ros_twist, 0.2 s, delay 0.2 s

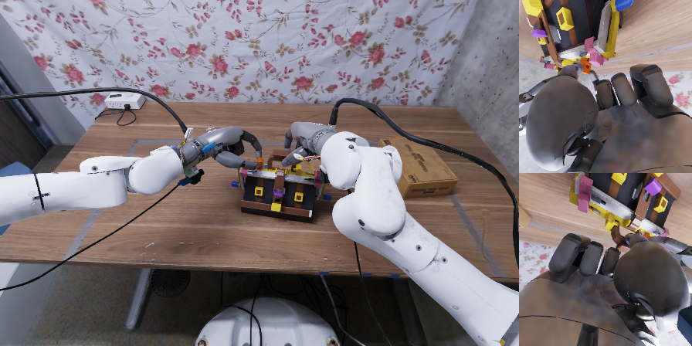R 510 -33 170, 19 31 -93, -95 31 -9, 9, tips -35 -152 231, -37 -172 233, -13 -138 139, 5 -143 129, 24 -149 124. L 524 32 148, 1 -67 -74, 100 -5 6, 15, tips -52 155 222, -52 178 223, -25 148 130, -6 153 123, 13 163 111. Camera 39 18 617, 69 2 -73, 1 -100 -1

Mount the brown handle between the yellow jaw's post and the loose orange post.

right_twist: {linear: {x: 0.002, y: -0.002, z: 0.000}, angular: {x: 0.00, y: 0.00, z: 0.00}}
right_gripper: {position: 0.000}
right_thumb: {thumb_x: 0.000, thumb_y: 0.000, thumb_z: 0.000}
right_index: {index_x: 0.000, index_y: 0.000, index_z: 0.000}
right_middle: {middle_x: 0.000, middle_y: 0.000, middle_z: 0.000}
right_ring: {ring_x: 0.000, ring_y: 0.000, ring_z: 0.000}
right_little: {little_x: 0.000, little_y: 0.000, little_z: 0.000}
left_twist: {linear: {x: 0.006, y: 0.008, z: 0.000}, angular: {x: 0.00, y: 0.00, z: 0.00}}
left_gripper: {position: 0.000}
left_thumb: {thumb_x: 0.000, thumb_y: 0.000, thumb_z: 0.000}
left_index: {index_x: 0.000, index_y: 0.000, index_z: 0.000}
left_middle: {middle_x: 0.000, middle_y: 0.000, middle_z: 0.000}
left_ring: {ring_x: 0.000, ring_y: 0.000, ring_z: 0.000}
left_little: {little_x: 0.000, little_y: 0.000, little_z: 0.000}
